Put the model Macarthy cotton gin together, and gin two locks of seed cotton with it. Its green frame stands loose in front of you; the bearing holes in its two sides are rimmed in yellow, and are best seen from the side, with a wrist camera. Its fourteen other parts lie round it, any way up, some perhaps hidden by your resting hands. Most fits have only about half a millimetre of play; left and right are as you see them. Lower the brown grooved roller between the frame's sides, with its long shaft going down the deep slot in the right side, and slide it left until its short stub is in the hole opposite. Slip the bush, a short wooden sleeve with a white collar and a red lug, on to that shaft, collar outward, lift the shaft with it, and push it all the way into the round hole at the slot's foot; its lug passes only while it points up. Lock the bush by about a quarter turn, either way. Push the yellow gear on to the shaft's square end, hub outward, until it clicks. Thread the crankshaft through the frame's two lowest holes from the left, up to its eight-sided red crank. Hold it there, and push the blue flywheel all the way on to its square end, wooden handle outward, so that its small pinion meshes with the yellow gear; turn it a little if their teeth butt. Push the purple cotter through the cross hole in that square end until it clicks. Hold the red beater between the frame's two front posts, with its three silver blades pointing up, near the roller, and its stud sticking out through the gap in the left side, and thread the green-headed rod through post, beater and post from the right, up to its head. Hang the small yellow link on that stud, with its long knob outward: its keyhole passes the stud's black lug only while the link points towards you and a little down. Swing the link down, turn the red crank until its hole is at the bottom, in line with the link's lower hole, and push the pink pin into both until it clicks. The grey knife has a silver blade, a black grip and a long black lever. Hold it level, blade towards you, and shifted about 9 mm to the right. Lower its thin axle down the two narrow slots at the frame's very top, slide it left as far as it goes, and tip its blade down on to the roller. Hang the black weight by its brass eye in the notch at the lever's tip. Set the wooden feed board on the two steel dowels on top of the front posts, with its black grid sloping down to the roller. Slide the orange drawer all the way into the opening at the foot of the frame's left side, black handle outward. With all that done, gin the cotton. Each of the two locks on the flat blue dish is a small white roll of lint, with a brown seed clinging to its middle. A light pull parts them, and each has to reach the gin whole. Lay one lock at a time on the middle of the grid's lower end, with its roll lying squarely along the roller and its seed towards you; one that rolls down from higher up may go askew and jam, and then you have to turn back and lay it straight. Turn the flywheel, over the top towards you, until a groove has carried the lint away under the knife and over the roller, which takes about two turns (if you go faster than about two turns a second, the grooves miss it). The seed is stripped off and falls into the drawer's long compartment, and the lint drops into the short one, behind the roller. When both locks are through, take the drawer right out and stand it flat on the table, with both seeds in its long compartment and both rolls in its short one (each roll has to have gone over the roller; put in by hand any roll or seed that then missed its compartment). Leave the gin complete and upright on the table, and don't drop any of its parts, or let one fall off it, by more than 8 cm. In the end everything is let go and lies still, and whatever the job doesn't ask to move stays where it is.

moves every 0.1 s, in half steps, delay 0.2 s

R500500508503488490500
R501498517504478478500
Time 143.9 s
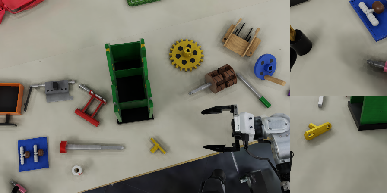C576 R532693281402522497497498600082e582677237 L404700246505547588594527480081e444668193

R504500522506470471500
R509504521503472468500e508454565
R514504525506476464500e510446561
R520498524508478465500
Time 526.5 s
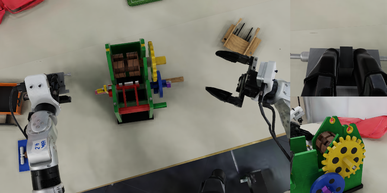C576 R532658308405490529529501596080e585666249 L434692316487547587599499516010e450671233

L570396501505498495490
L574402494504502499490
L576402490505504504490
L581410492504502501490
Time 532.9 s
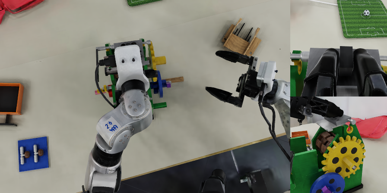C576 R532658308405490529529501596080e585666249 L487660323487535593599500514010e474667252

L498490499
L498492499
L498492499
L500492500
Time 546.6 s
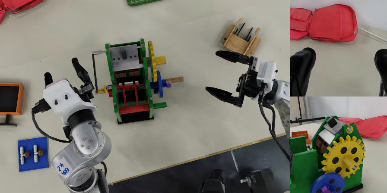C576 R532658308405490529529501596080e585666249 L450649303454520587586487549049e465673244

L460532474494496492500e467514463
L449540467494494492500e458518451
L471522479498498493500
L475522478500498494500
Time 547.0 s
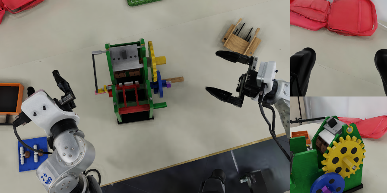C576 R532658308405490529529501596080e585666249 L440654298449525582582485555049e461676239

L465530471498494493500
L451540459495490495500
L470522475497496495500e479508463
L467520470496494499500e479506459
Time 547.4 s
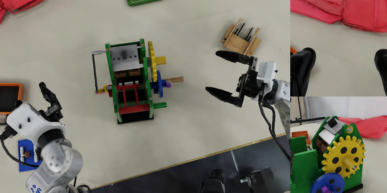C576 R532658308405490529529501596080e585666249 L433660292446528579578483560049e457678232

L464528465497494497500
L456540456495490496500
L469520470498494499500
L466518465497492503500
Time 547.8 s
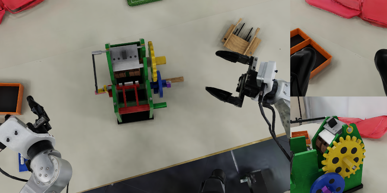C576 R532658308405490529529501596080e585666249 L426665285442531575574483565049e454680225

L461524455495490505500
L449532444493486504500
L467516463497490503500
L465516463496490505500
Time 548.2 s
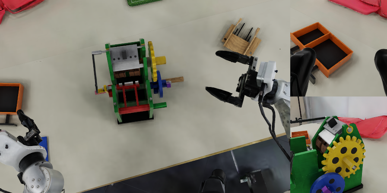C576 R532658308405490529529501596080e585666249 L419670278436533570570486570049e453682217

L461524454494488507500
L451534440491484508500
L465516461496488507500
L467522463496486505500
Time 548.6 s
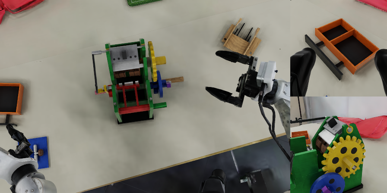C576 R532658308405490529529501596080e585666249 L413674271431533565566490575049e454683210

L464534458495484505500
L455550447490478505500
L470536466493484504500
L481540478495486503500
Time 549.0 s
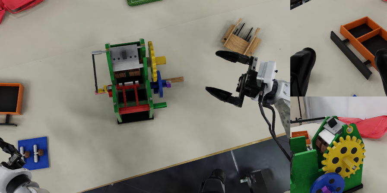C576 R532658308405490529529501596080e585666249 L406680262423533555557495582049e456684203

L488548482494486500500
L490556478492484500500
L492546483494486500500
L494536486494490500500
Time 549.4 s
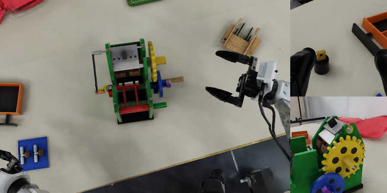C576 R532658308405490529529501596080e585666249 L404686259419533548550497587049e459686201

L497530489496492501500
L498528491494494500500
L502528492496496501500
L502524494496496501500
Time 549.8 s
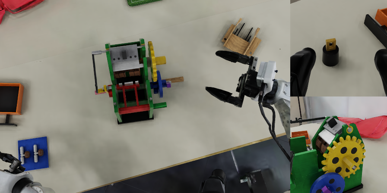C576 R532658308405490529529501596080e585666249 L403692258416534542544498590049e462687201

L502524494496496501500
L502524494494496500500
L502518494
L501514496
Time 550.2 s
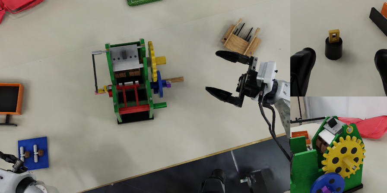C576 R532658308405490529529501596080e585666249 L403695257414534539541500591049e463688201

L501508496
L501508496
L503506497
L503508497
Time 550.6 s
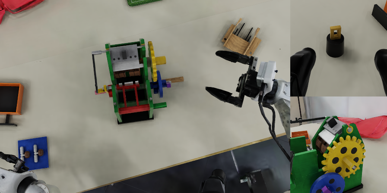C576 R532658308405490529529501596080e585666249 L403696257414534538541500591049e464688201

L502506499
hold
hold
hold
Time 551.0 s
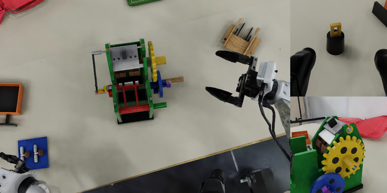C576 R532658308405490529529501596080e585666249 L403697257414534538541501591049e464688201

L481512501500500500493
L463524504500500500493
L450530508500500500495
L450528508
L462520504
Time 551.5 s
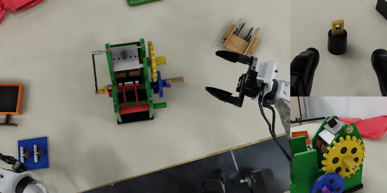C576 R532658308405490529529501596080e585666249 L399701257415535538542502591043e462687202

L469514506
L471508508
L473504509
L475504507
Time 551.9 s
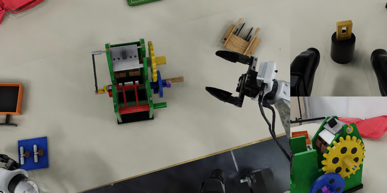C576 R532658308405490529529501596080e585666249 L393705259415536538541502591042e460687205

L480502505
L482500505
L484500506
L483500508
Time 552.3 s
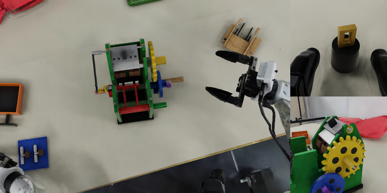C576 R532658308405490529529501596080e585666249 L390707260415536538541502591042e458686207

L483500508
L488496505
L493492504
L496490505
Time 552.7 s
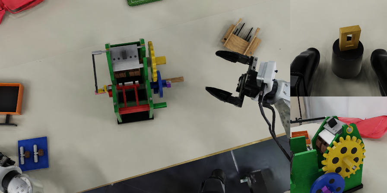C576 R532658308405490529529501596080e585666249 L388708260415536538541502591042e458686208

L496490505
L496490505
L497494503
L498496501
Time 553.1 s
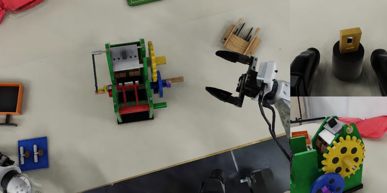C576 R532658308405490529529501596080e585666249 L388708260415536538541502591042e457685209

hold
hold
L500498500501500502460
L500498500501500502460
L500500500500500500472
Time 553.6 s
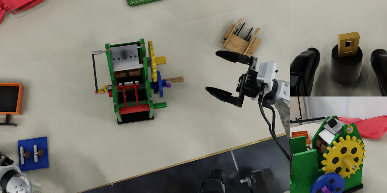C576 R532658308405490529529501596080e585666249 L388707261414535538541501591035e457685209

L500502500500500500476
L502502501500500500476
L500500500500500500476
L502492501
L502482501
L500456500
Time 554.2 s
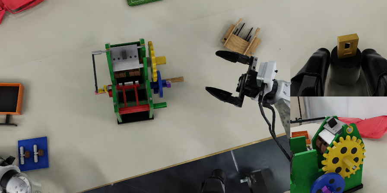C576 R532658308405490529529501596080e585666249 L388707261414534538541502591025e457685209

L498436499
L500450500
L500476500
L501494498
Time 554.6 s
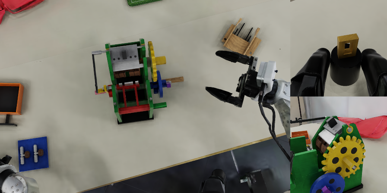C576 R532658308405490529529501596080e585666249 L388699261414534538542502591025e456684208

L499496498
L498496499
L498496499
L498496499
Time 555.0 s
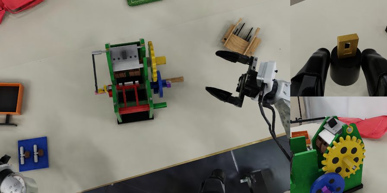C576 R532658308405490529529501596080e585666249 L388699261414534538542502591025e455684208

hold
hold
hold
hold
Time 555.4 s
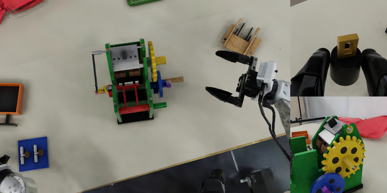C576 R532658308405490529529501596080e585666249 L388698261414534538541502591025e456684207

L526490512504512501490
L551480525510522503490
L573474535512530501490
L583476543513532498490
L579478537513530498490
L582478534511532497490
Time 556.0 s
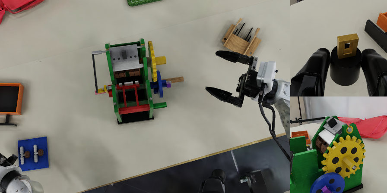C576 R532658308405490529529501596080e585666249 L397694264419531551553498585025e458685203

L582478532509532498490
L580478531507532498490
L580478531507532498490
L583478530505534497490
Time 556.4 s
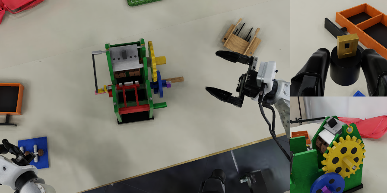C576 R532658308405490529529501596080e585666249 L410690270430527566567493574025e460686199

L576480526502532499490
L578480526502534501490
L579482529500534500490
L571484527500530500490
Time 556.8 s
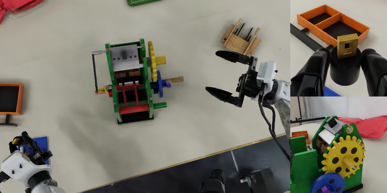C576 R532658308405490529529501596080e585666249 L422685274444525579580492560025e460685197

L573486527498530499490
L577484530498534499490
L573486529498532499490
L573490529496532499490
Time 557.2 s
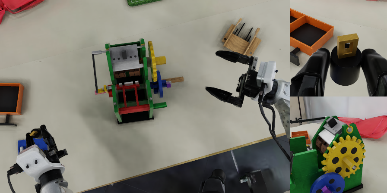C576 R532658308405490529529501596080e585666249 L433682278457524587589494546025e459684197

L576492532494532498490
L572492531494530498490
L573492529492530498490
L575492530490532497490
